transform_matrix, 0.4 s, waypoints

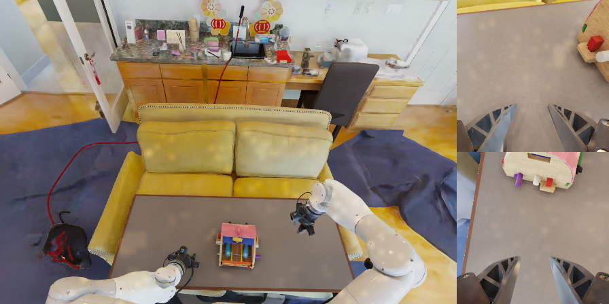R 431 -275 418, -4 17 -98, 98 21 -1, 33. L 345 226 251, 67 -16 -73, -21 -98 2, 39. Camera -59 54 1451, 67 1 -74, 5 -100 3
right matrix: -0.205 0.978 -0.041 0.431 0.964 0.209 0.168 -0.275 0.173 -0.005 -0.985 0.418; gripper: 0.033
left matrix: 0.713 -0.211 0.669 0.345 -0.139 -0.977 -0.159 0.226 0.687 0.020 -0.726 0.251; gripper: 0.039

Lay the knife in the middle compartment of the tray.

right gripper: 0.032
left matrix: 0.706 -0.081 0.703 0.267 -0.060 -0.997 -0.055 0.280 0.705 -0.003 -0.709 0.245
